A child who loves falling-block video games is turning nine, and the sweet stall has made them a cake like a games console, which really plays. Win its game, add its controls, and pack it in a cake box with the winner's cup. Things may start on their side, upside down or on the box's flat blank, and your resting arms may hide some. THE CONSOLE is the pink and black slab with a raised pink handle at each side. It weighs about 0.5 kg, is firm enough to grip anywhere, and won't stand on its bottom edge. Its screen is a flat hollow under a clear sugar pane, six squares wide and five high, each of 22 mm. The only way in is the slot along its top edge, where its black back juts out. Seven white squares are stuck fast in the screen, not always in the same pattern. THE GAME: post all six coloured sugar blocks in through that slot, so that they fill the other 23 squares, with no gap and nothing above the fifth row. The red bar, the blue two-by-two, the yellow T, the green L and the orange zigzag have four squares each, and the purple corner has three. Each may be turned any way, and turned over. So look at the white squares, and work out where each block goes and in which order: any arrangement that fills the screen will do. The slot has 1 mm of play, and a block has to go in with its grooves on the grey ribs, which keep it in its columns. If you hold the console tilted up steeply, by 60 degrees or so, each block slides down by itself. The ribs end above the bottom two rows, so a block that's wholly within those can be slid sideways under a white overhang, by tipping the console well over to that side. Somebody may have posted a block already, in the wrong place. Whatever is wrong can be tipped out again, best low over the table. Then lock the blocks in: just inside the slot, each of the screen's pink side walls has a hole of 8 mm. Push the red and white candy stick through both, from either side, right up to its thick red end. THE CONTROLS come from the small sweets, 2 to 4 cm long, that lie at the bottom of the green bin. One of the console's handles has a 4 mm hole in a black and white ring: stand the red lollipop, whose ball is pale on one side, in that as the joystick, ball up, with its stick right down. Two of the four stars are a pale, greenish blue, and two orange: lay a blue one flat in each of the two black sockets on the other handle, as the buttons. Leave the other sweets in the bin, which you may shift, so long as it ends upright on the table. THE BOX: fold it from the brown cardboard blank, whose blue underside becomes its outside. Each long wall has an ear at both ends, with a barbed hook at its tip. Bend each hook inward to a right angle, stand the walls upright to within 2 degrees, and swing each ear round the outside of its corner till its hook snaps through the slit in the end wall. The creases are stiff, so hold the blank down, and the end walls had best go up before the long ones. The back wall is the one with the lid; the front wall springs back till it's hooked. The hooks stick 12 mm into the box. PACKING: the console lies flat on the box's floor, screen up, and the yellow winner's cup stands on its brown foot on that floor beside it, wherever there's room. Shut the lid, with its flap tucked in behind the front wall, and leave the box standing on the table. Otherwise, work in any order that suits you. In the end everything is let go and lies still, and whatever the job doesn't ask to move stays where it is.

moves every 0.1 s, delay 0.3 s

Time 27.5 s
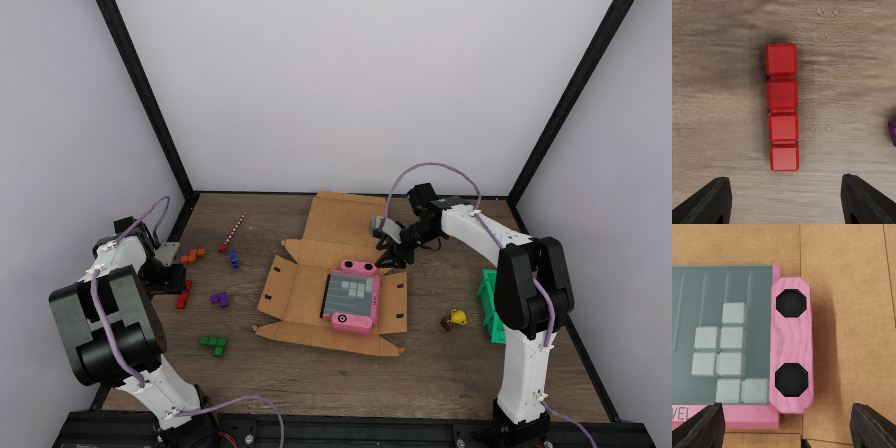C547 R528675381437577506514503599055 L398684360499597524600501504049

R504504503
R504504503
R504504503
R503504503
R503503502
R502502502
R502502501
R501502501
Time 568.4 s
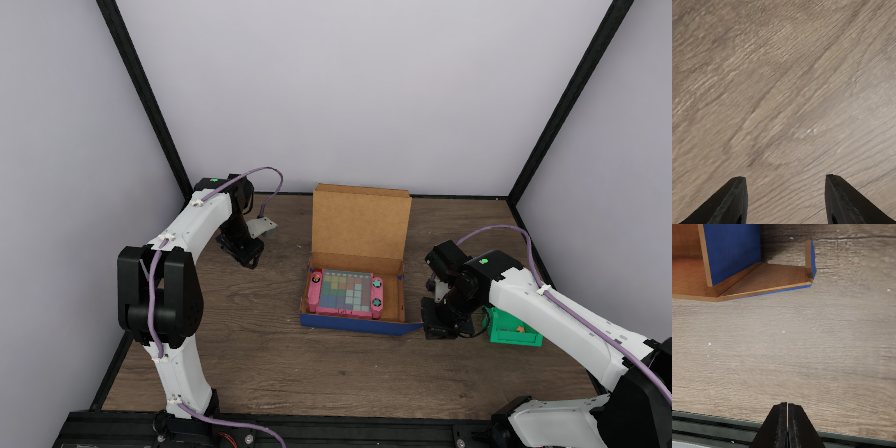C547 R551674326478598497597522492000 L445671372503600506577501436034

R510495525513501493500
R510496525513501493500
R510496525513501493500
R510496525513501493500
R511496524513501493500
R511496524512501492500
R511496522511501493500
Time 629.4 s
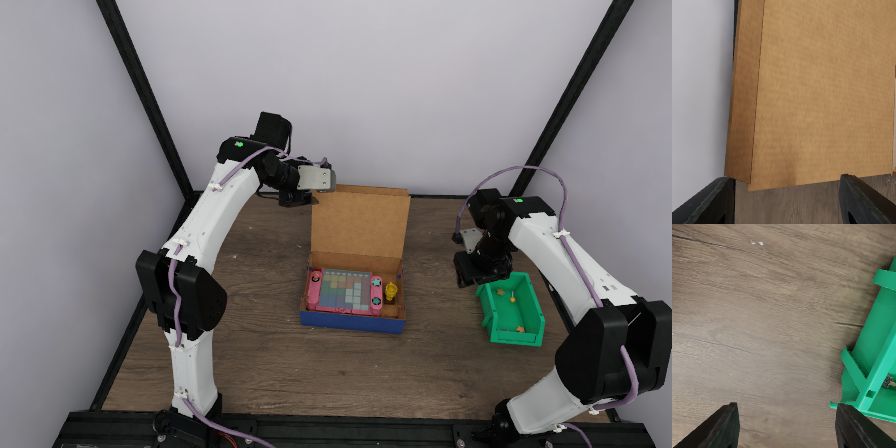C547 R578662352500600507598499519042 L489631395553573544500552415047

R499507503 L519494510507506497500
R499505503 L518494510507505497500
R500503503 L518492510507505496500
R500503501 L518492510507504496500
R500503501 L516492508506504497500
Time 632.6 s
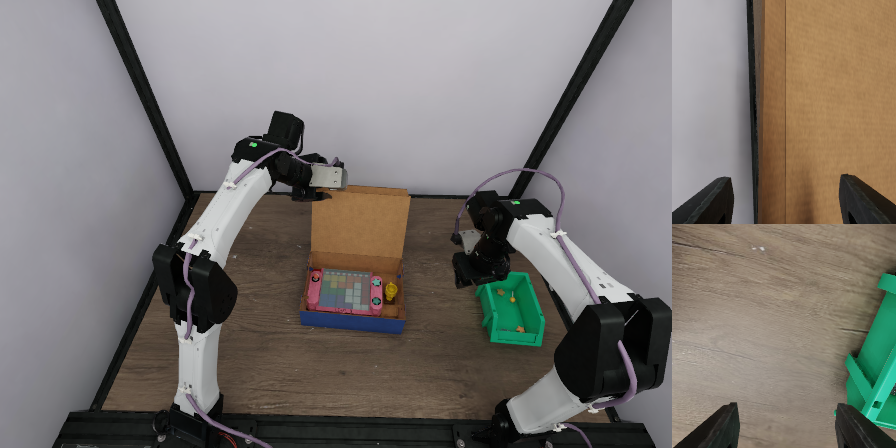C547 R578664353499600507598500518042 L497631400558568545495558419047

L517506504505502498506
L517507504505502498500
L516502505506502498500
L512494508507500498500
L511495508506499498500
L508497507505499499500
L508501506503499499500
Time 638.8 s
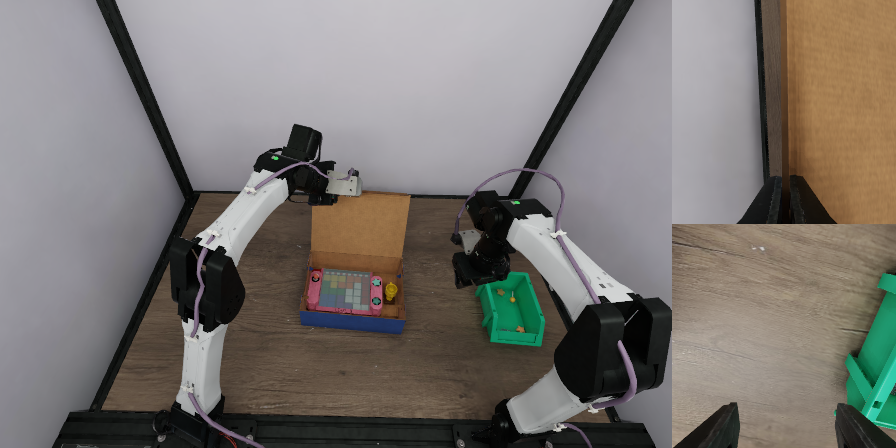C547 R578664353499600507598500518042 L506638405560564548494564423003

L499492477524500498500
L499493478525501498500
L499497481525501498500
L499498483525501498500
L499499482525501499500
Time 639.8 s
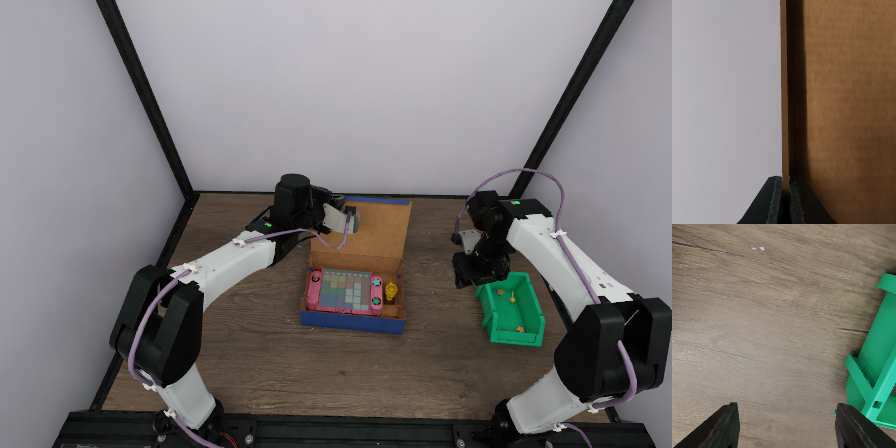C547 R578664353499600507598500518042 L505636395562525574498595470003

L500502481526501500500
L500502485519501500500
L500503488518501500500
L501503489517501500500
L501503488518501501500
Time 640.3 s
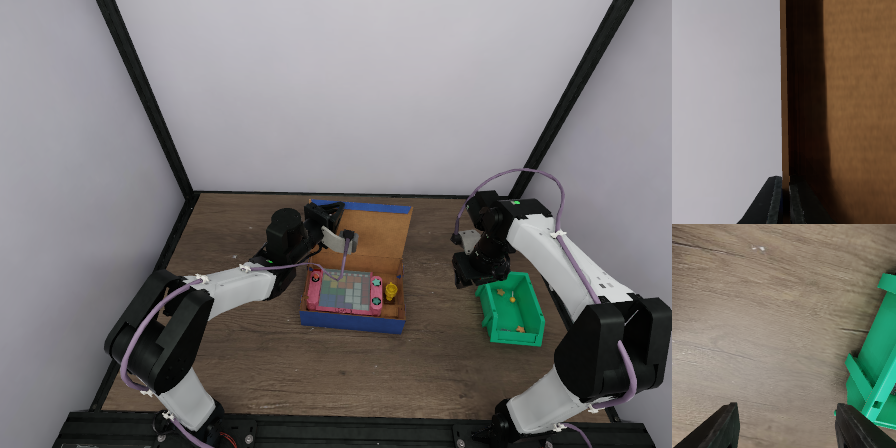C547 R578664353499600507598500518042 L504636389563497578501600503003

L500503487518501501500
L500504486519501501500
L501504486518501501500
L501503489513501501500
L501503492508501501500
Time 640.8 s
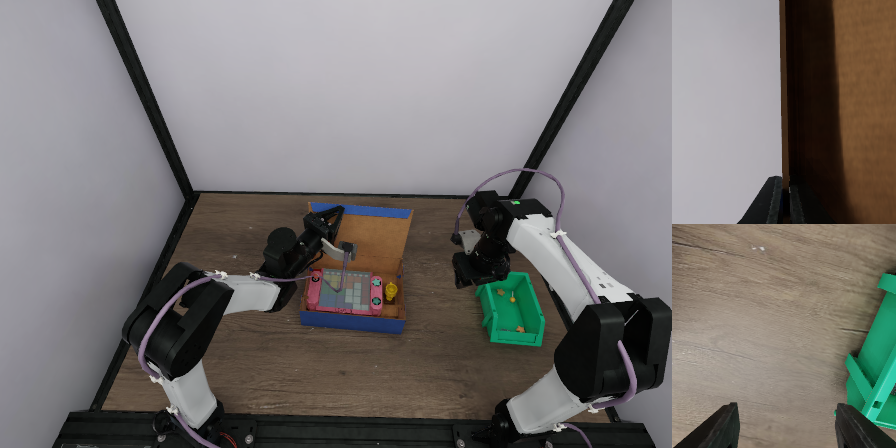C547 R578664353499600507598500518042 L504636387562480576503597523003

L501503493503501502500
L501503495
L502503495
L502503495
L502503495
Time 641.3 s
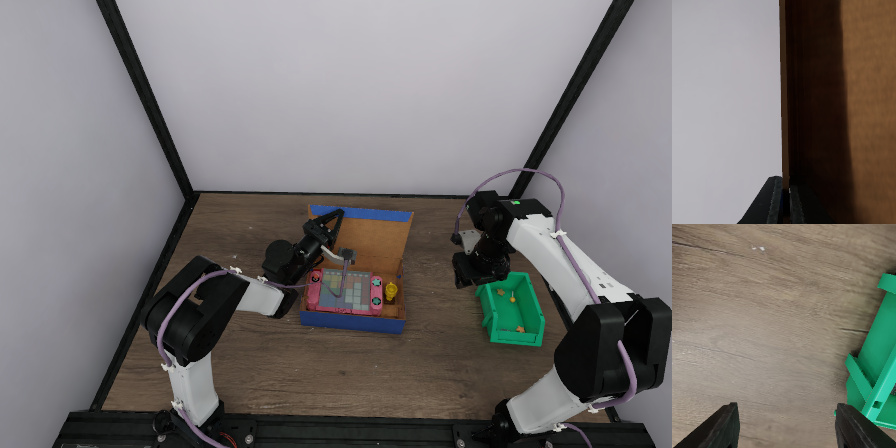C547 R578664353499600507598500518042 L504636385562470573504593535003

L502503495
L502503495
L502503496
L502503497
L502503498
L502503498
L502503498
L502502498
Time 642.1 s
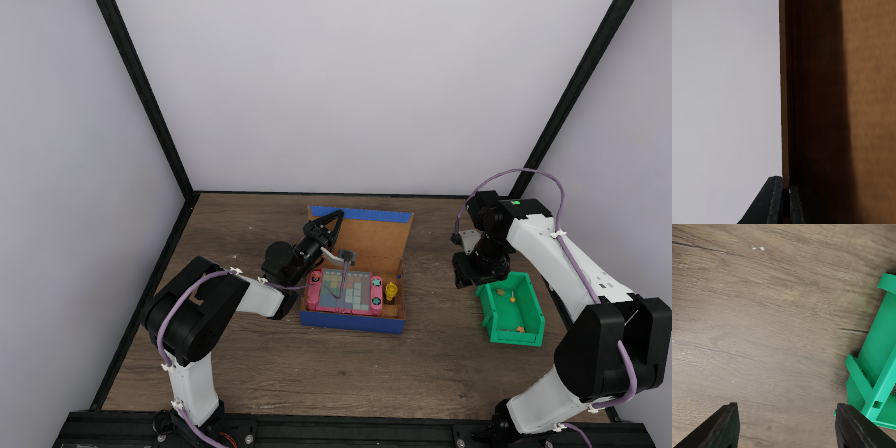C547 R578664353499600507598500518042 L504636384562469572504593536003

L502502499
L502502499
L502503499
L502503499
L502503499
L502503499
L502503499
L502502499
L501502499
L501502500
L502503500
L502502500
L502502500
L502502500499501501522
L502502500499501501522
L500500501500500500516
L496492504502498498500
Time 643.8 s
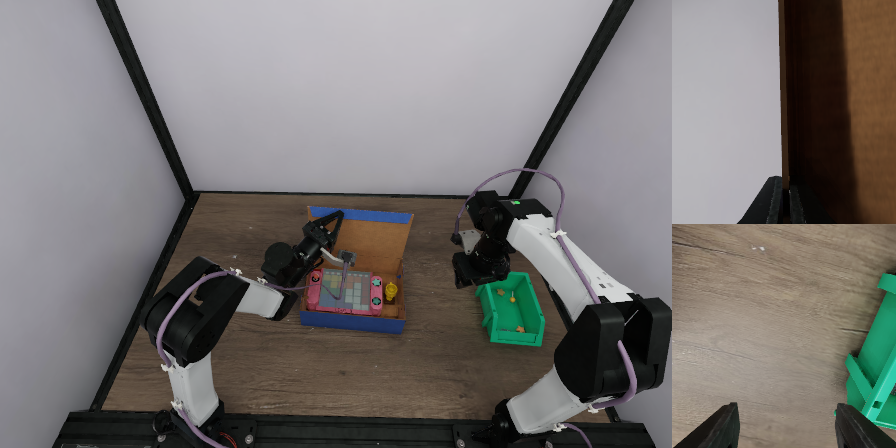C547 R578664353499600507598500518042 L504636384562470572503593536005

L495491505502497498500
L495491505502497498500
L489494500502497498500
L484496496502497497500
L481497494502497497500
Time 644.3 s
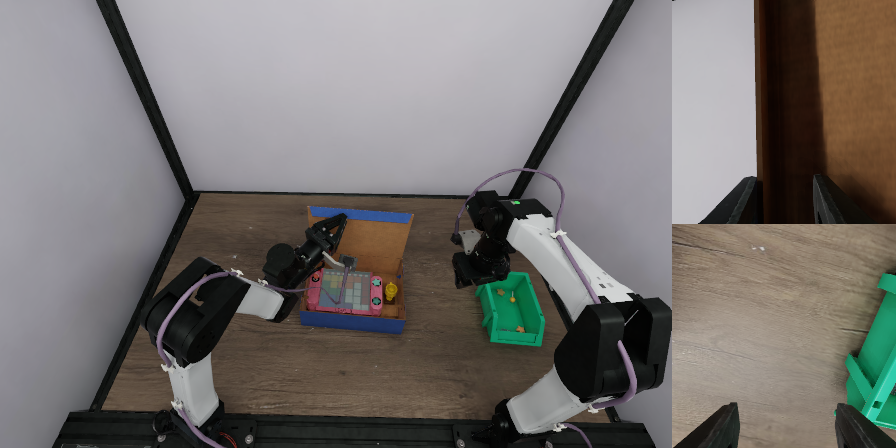C547 R578664353499600507598500518042 L505639383565473571501594535024

L482494496502496497500
L483491498502496496500
L482486500504495495500
L481481500505495494500
L481479500506495494500
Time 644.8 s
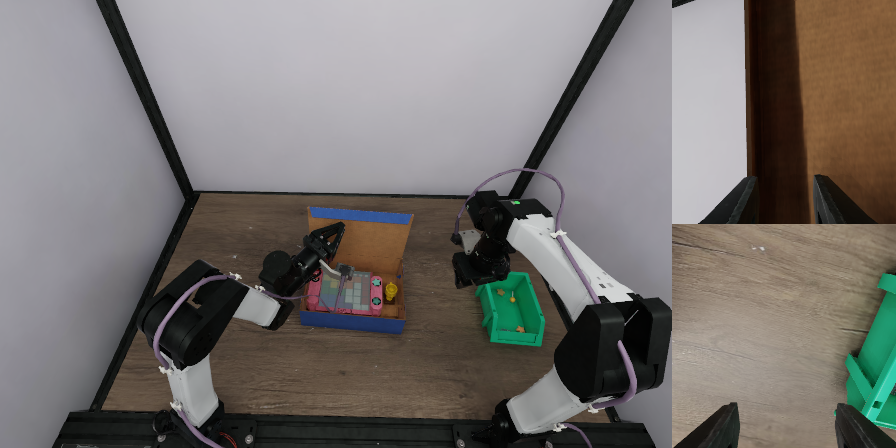C547 R578664353499600507598500518042 L504643379567476570500595532024

L480476499507495493500
L480474499508495493500
L482473501508495493500
L484472503508495493500
L486471505508495493500
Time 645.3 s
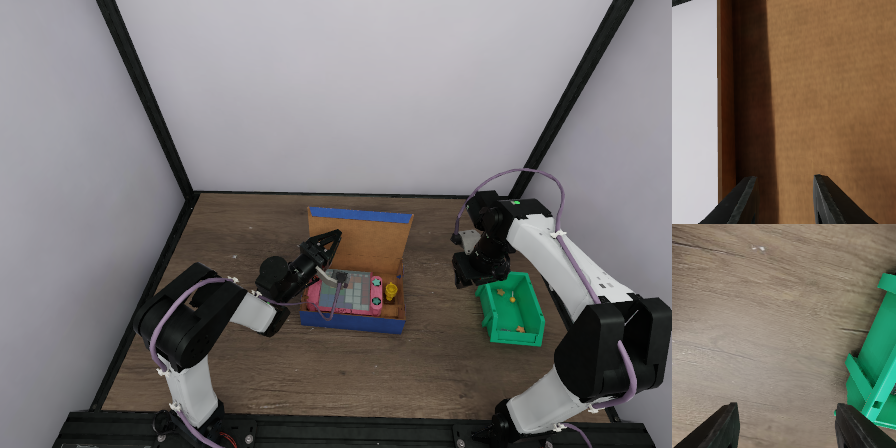C547 R578664353499600507598500518042 L502647376568480571498596529024

L486472505508495493500
L486472505508495493500
L486473505508495493500
L486473505508495493500
L486473506507495493500
L486474506507495493500
L486474506507495493500
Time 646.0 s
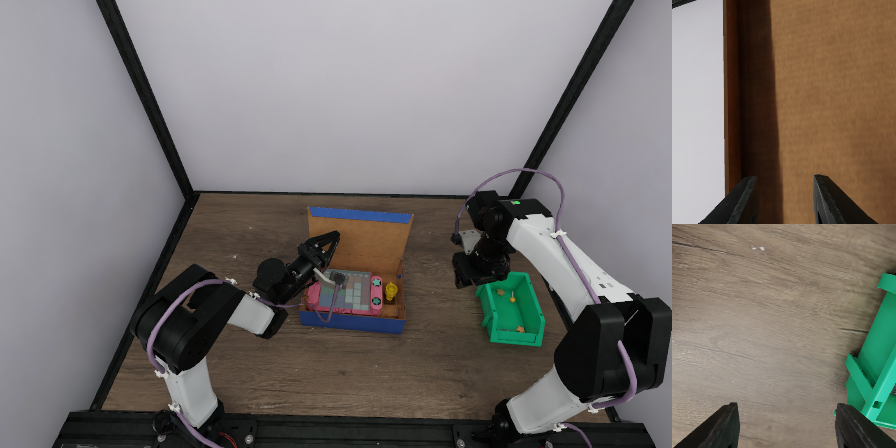C547 R578664353499600507598500518042 L501647376568479570498595530024

L486474506507495493500
L486474506507495493500
L486474506507495493500
L488475505507495493500
L492479503505497494500
L496485503503498496500
L497490503502498497500
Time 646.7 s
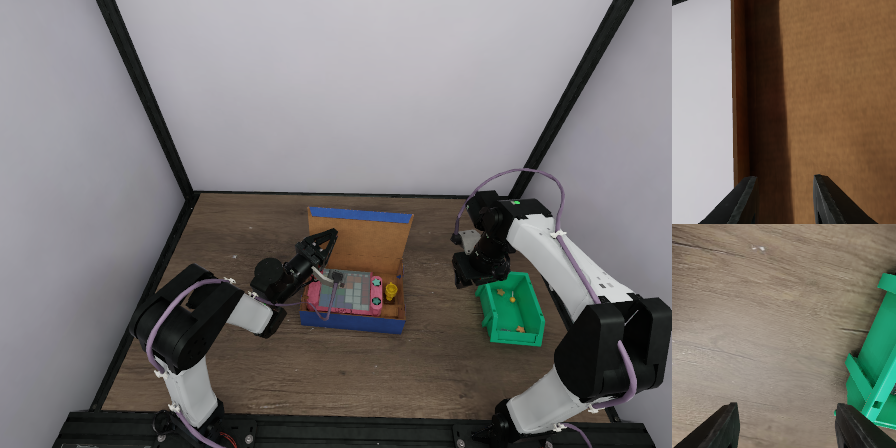C547 R578664353499600507598500518042 L499644376566476571499595533024

L498492504501498497500
L498493504501498497500
L498494504500498497500
L498494504500498497500
L499495504500498498500
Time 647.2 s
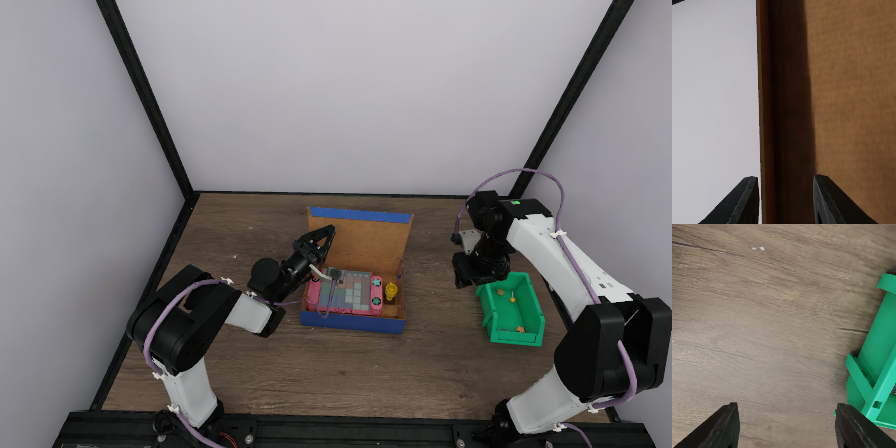C547 R578664353499600507598500518042 L498641376565472571501593536024

L499495504
L499495504
L499495504
L504492507498499498518
L510489509497499498518
L511490508496500498512
L512494509496500499500
L512501509495500500500
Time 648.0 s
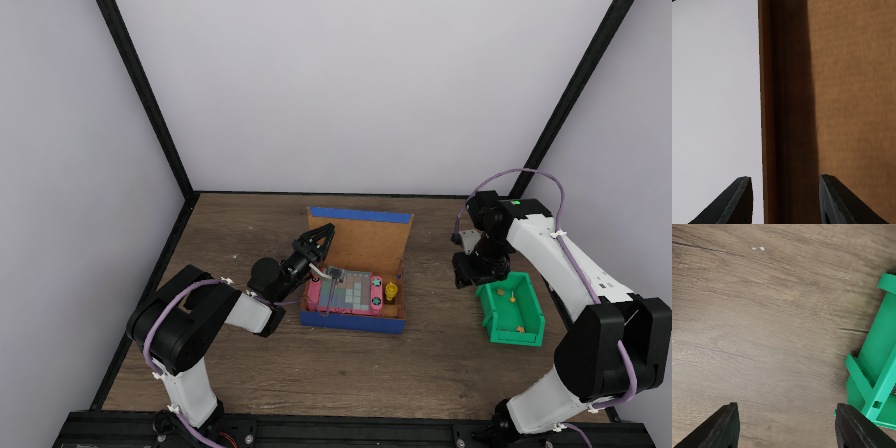C547 R578664353499600507598500518042 L498640377564471571501593536035

L512503511496500501500
L510504509496500501500
L510507509496501501500
L511509510495501502500
L512509511495501502500
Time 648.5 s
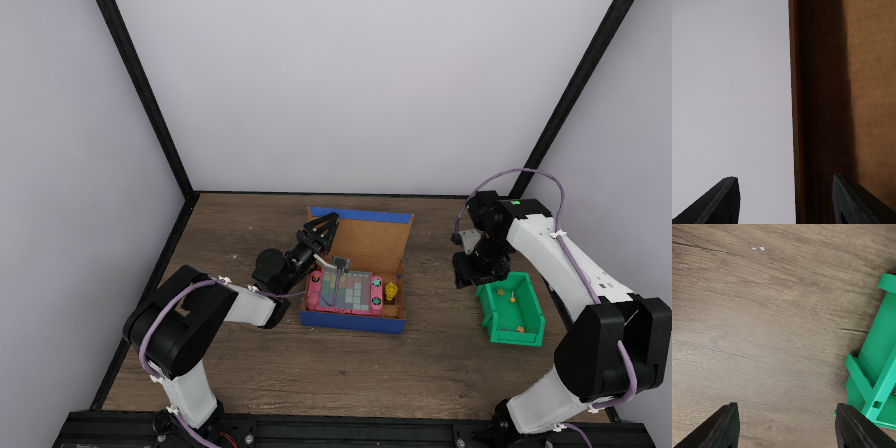C547 R578664353499600507598500518042 L500635379563470572503593537041

L513510512495501502500
L512514510495501502500
L511516508495501502500
L509517506495501502500
L508515505495501502500
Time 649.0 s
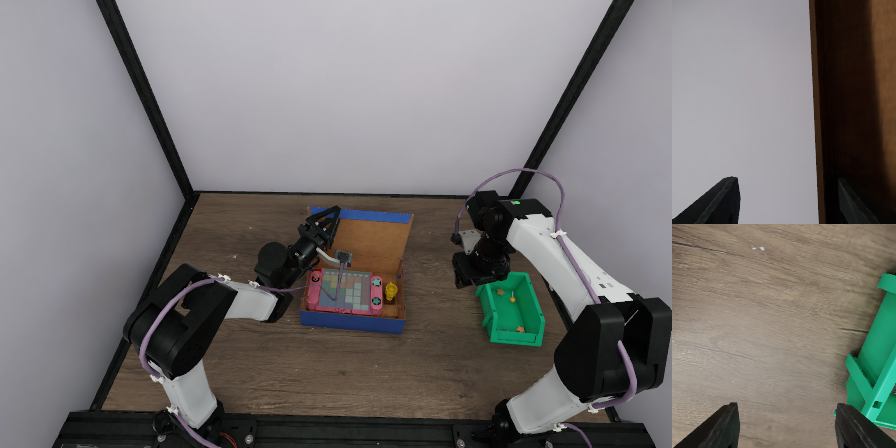C547 R578664353499600507598500518042 L502632381562469571504593537041

L508513505495501502500
L508513505495501502500
L508513505495501502500
L507512504496501501500
L507511504496501501500
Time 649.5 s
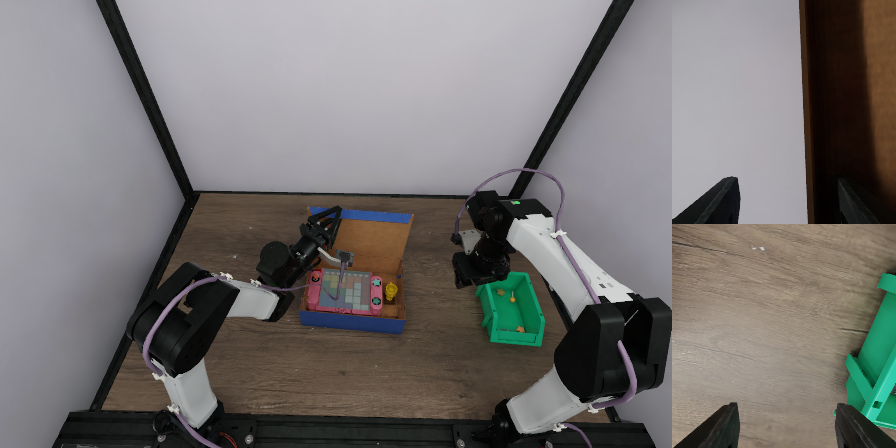C547 R578664353499600507598500518042 L502633382563470572503593537041

L507511504496501501500
L507511504496501501500
L507511504496501501500
L507511504496501501500
L507511504497500501500
L505509503497500501500
L502506502
hold
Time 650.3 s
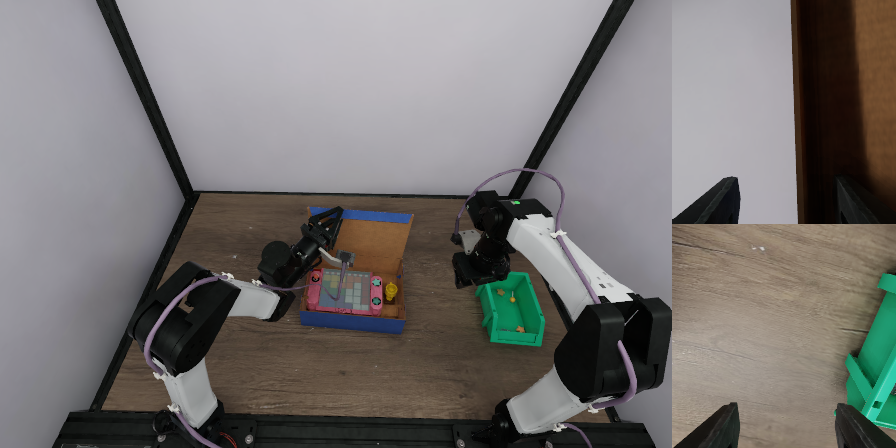C547 R578664353499600507598500518042 L503635382563471572503594535041

hold
hold
L500500501500500500495
L499500501500500500495
L499500501500500500492
L500500500500500500492
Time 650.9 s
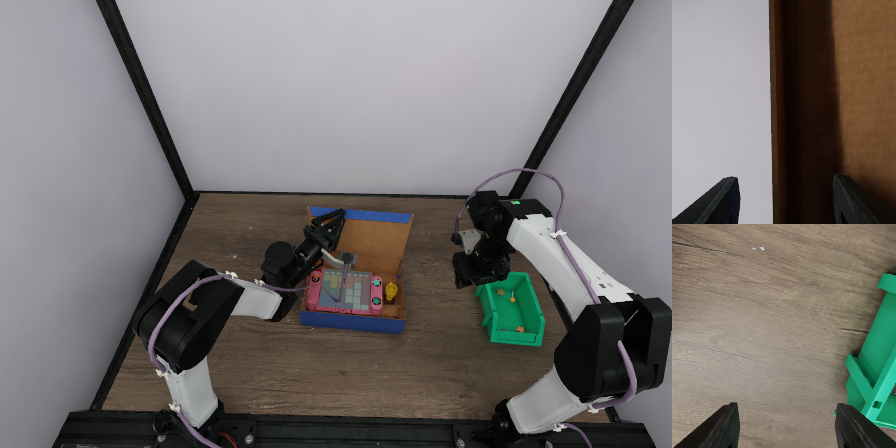C547 R578664353499600507598500518042 L504637383564473572503594533041

L501500500500500500492
L501500500500500500492
L499500501500500501492
L500500500500500501492
L500500500500500500492
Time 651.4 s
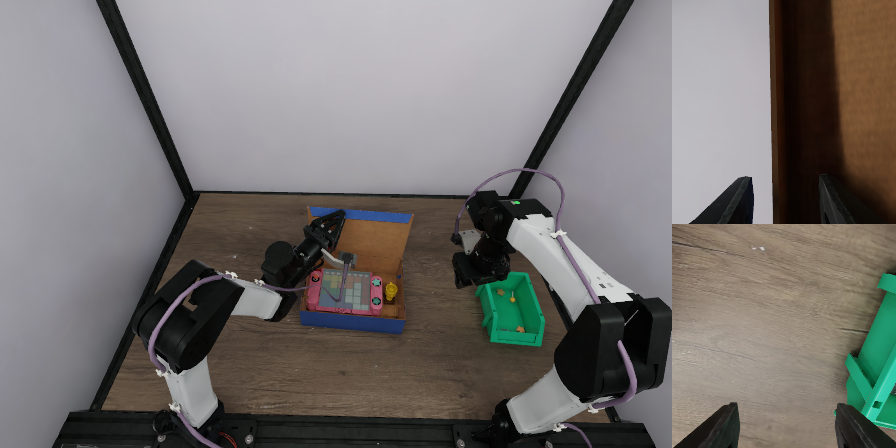C547 R578664353499600507598500518042 L504637383564473572503594533028

L501499499501500500492
L499498500501500500492
L500498500501500500494
L500500500501500500495
L500501499500500501495
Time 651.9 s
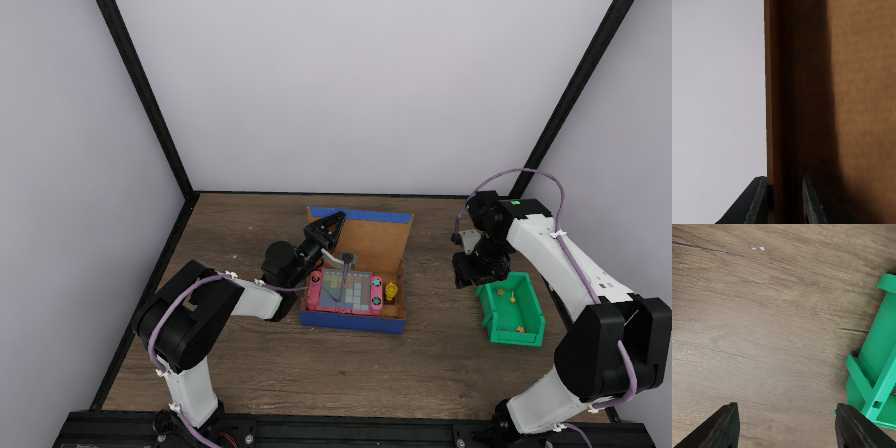C547 R578664353499600507598500518042 L504637383564474573502595532013

L499502499500500501495
L499502499
hold
hold
hold
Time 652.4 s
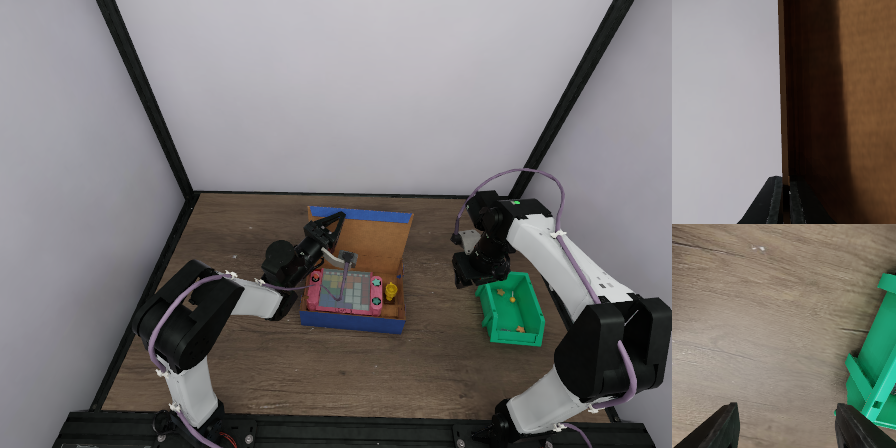C547 R578664353499600507598500518042 L504636383563473573503595532003

L499500505500500501506
L498500511
L499500511
L499500514
L499500514
L499500515
L499500512
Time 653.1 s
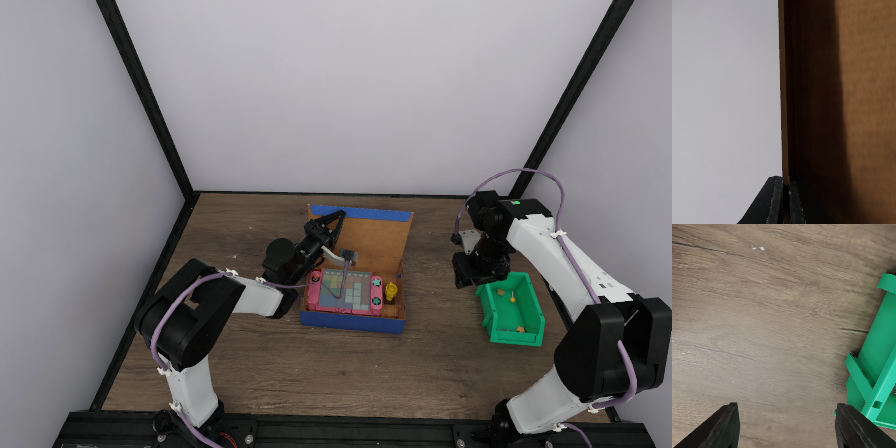C547 R578664353499600507598500518042 L505636385563473573503595532003

L499500511
L499500511499499501500
L499500514
L498501514
L498501512
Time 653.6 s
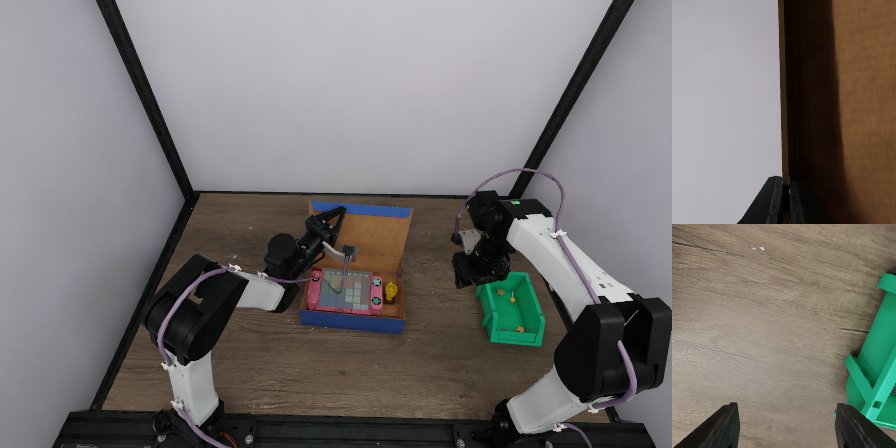C547 R578664353499600507598500518042 L505636388564473572503595532003

L497501509
L497500507
L497500507
L497501507
L497500507
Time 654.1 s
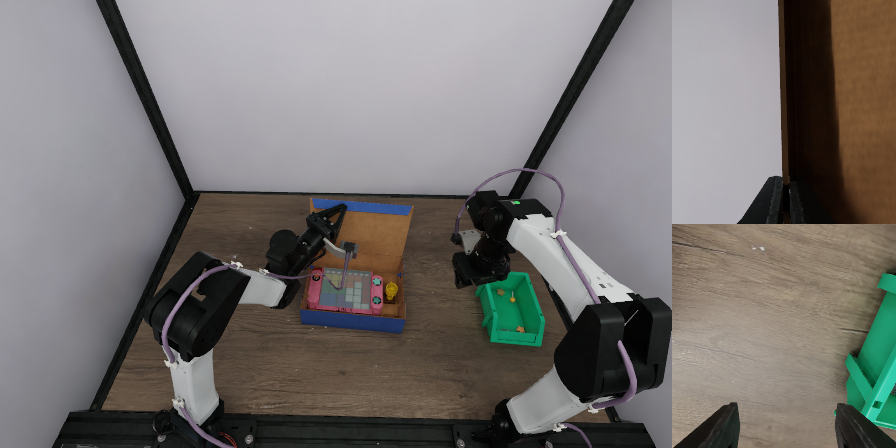C547 R578664353499600507598500518042 L505637390564474572503595531003

L497500507
L497501507
L497500507
L497501506
L497500506
L497501506
L497500506
L497500506
L497500506
L497501506
L497501507
L497501506
L497500506
L497500505
L497500505
L497500505
L497500505
L497500505
L497501504
L497500503
L497500502
L497500502
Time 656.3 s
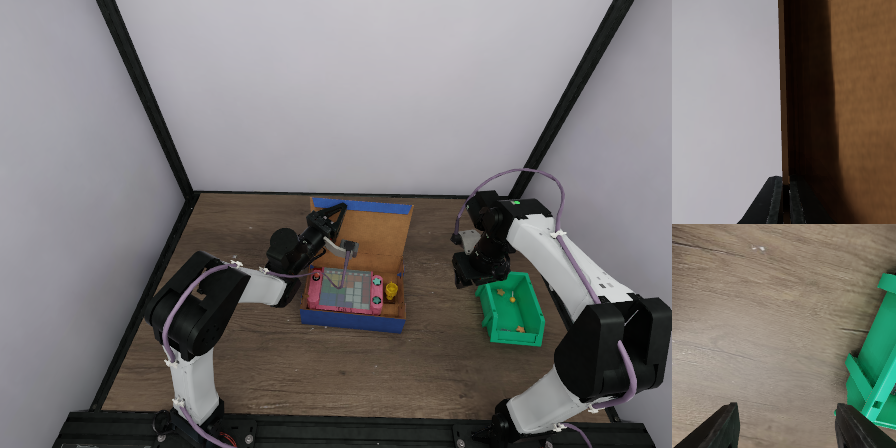C547 R578664353499600507598500518042 L506637391564475573503595531003

L497500502500499500524
L497500502500499500524
L497500501500499500518
L500502499
L500502499
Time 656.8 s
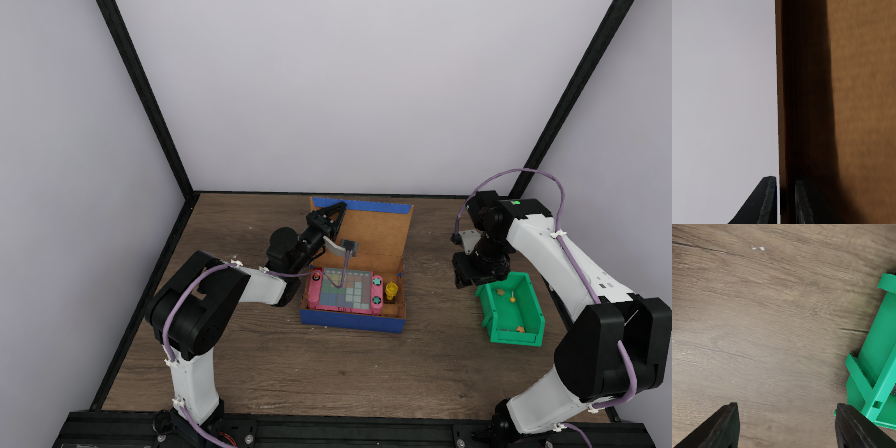C547 R578664353499600507598500518042 L505636391564475573503595531016

L500502499
L495504493
L492505489
L489507485
L489506484
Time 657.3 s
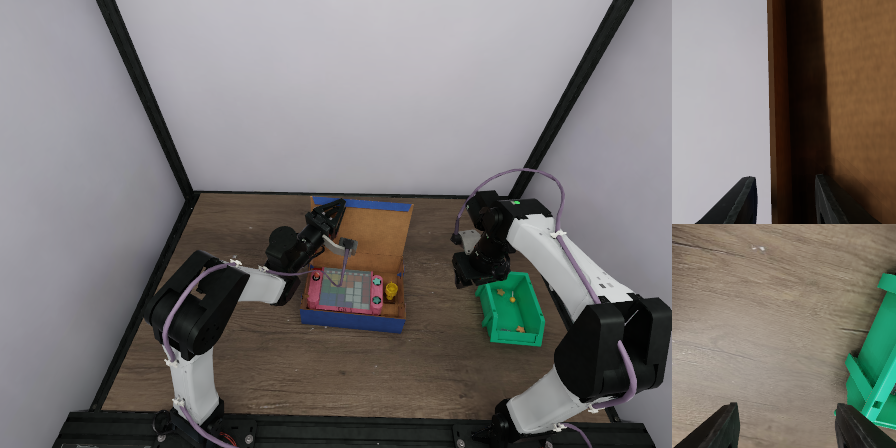C547 R578664353499600507598500518042 L505636392563474573502595531026

L490500482
L491498482
L491497481
L492497481
L493496481502502499500
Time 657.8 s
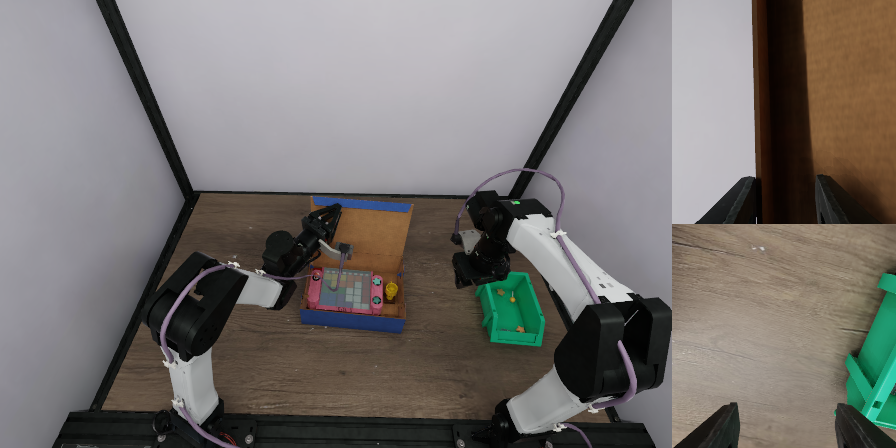C547 R578664353499600507598500518042 L502639390563477574501596529026

L493496481503502499500
L495495482503502499500
L497491484504503498500
L499488485504503498500
L500488485504503498500
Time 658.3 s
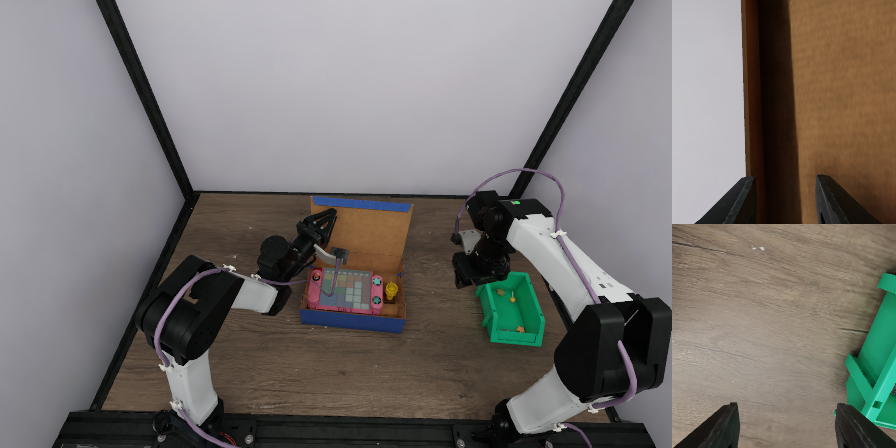C547 R578664353499600507598500518042 L499641388562478576500596528026

L500488485504503498500
L500489485504503498500
L501490486504503498500
L501490486504503498500
L501490486504503498500
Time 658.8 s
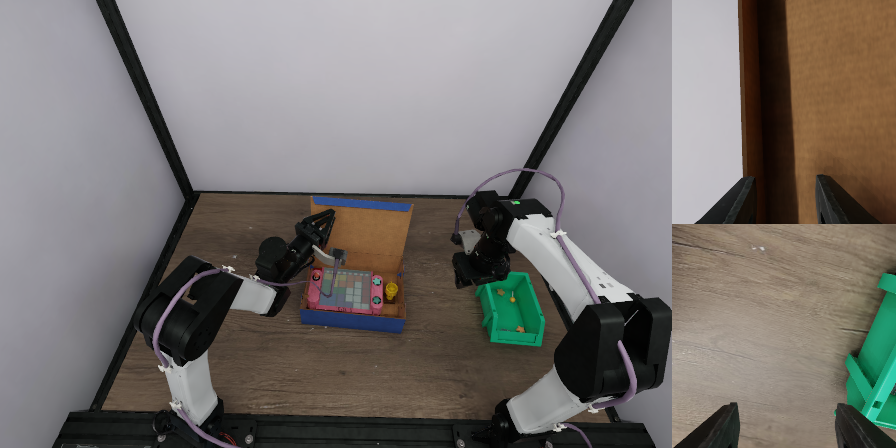C547 R578664353499600507598500518042 L498641388561478576500596528026

L500491486504503498500
L501491486504503498500
L501491487503503499500
L501491489503502499500
L501492489502502499500
L501494490502502499500
L502496490
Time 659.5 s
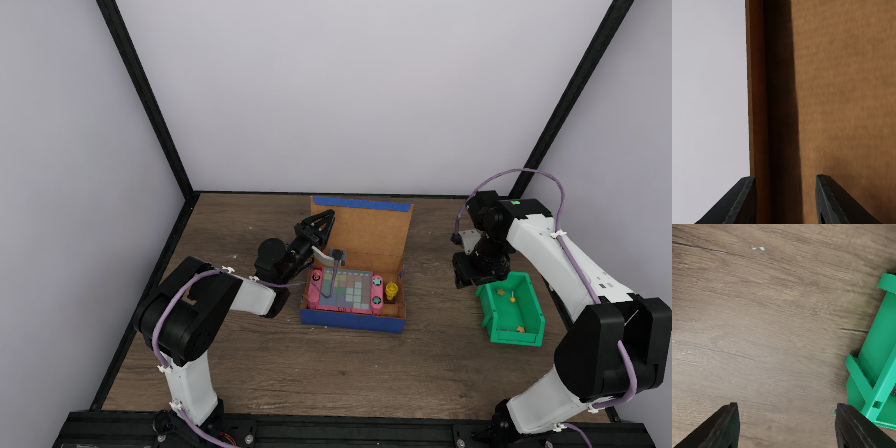C547 R578664353499600507598500518042 L498641387562477575500596529026

L502497490
L501497491
L501497490
L502497490
L502497491
L502496491
L502496491
L502496491
L502496491
L493485488496501500500
L484474486490499500500
L478464489482497501495
L474466496475495501495
L481488510467495503492
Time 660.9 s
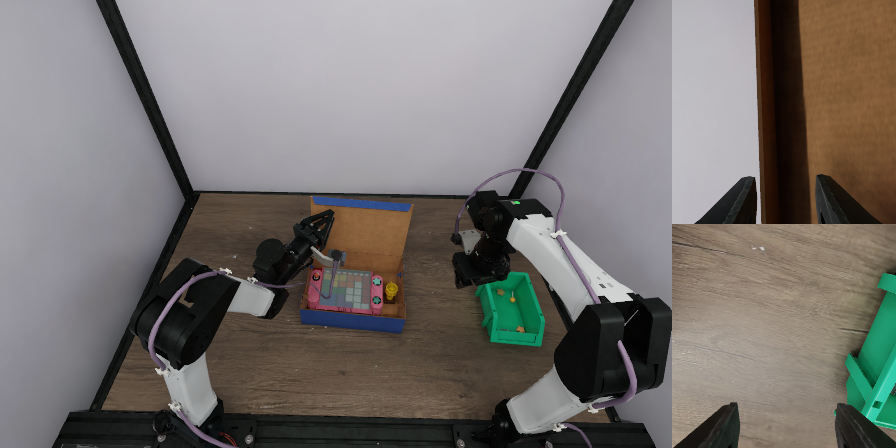C547 R578664353499600507598500518042 L497638386562477575500596529026

L488505522461494504495
L496520531458494505493
L499528534456493505500
L505531537458492504494
L509537541458492505500
